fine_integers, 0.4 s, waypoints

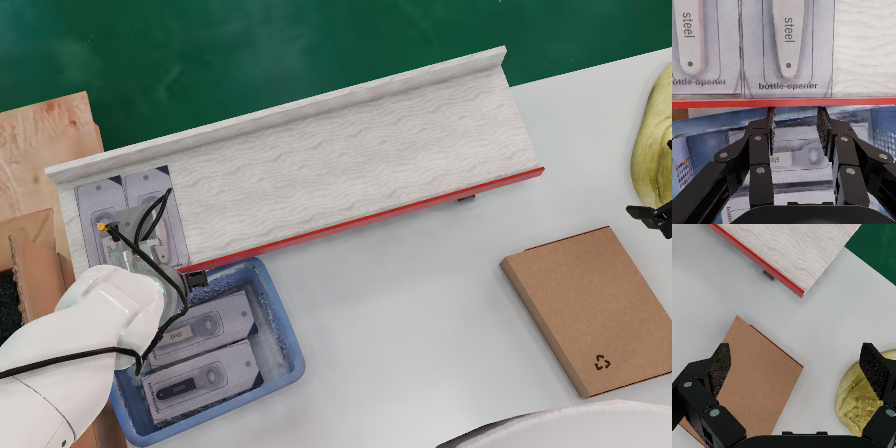R 432 -379 295, 41 34 -85, 63 -77 0, 97. L 509 233 107, 28 -1 -96, 0 -100 1, 34. Camera 226 73 1201, 27 -7 -96, -27 -96 0
43244,-37906,29459,-26869,-9578,-7774,9720,50904,23294,10683,30962,43,4450,3404

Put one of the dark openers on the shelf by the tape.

43237,-37914,29460,-26865,-9574,-7767,9720,44404,24302,10364,28766,-6667,3667,3438
